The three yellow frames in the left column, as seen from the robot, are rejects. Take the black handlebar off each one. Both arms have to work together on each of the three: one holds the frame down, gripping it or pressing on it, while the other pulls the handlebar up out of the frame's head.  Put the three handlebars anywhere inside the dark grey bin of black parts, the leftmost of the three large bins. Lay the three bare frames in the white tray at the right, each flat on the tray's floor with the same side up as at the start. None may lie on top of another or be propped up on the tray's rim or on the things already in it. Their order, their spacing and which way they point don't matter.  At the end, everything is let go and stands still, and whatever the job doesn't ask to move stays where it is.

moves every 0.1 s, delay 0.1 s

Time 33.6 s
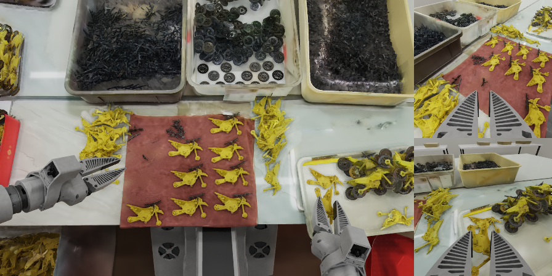C573 R584694262522563575596499473039e603631124 L438685287555573541560500420023e380606171

R502511491497501502490
R497508494e493502497
R495506496e494503498
R495504498
R494503499
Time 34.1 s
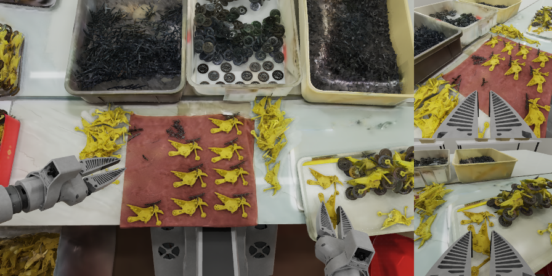C573 R585697260523564573596498472039e599630121 L438685287555573541560500420023e380606171

R494503499
R495503499
R497503498
R498502499
R499502499
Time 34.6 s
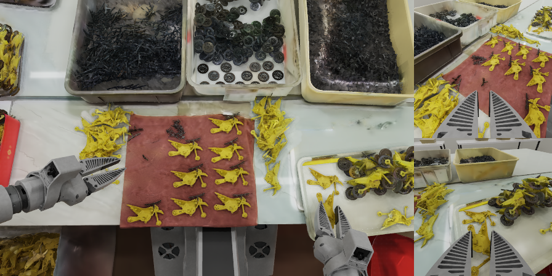C573 R584697260522565573596499472039e598630121 L438685287555573541560500420023e380606171

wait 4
R500507500500499500490 L507502505500499499500
R501514499500498500490 L515503510500497500500
R502514500e489501493 L527505519501493500500
R501513498e484503493 L535508525501490499500
R500510498 L529508522501493499500
